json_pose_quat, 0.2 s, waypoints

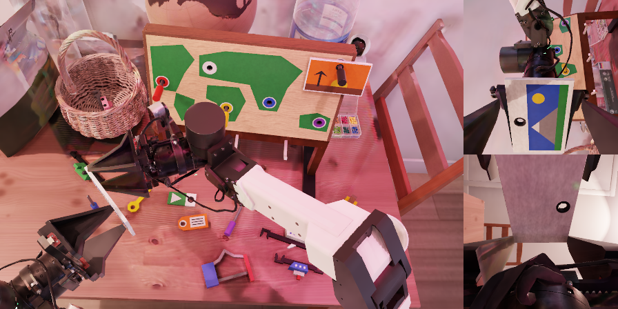R 290 190 298, -31 95 1, -6 -3 100, 67. L 218 164 291, 71 -70 3, 6 1 -100, 85. Camera 0 4 849, 52 -3 -85, -1 -100 3
{"right": {"position": [0.290, 0.190, 0.298], "rotation": [0.088, 0.135, -0.691, -0.705], "gripper": 0.067}, "left": {"position": [0.218, 0.164, 0.291], "rotation": [0.294, -0.252, 0.648, -0.655], "gripper": 0.085}}

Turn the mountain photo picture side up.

{"right": {"gripper": 0.027}, "left": {"position": [0.223, 0.159, 0.293], "rotation": [0.296, -0.250, 0.646, -0.658], "gripper": 0.086}}
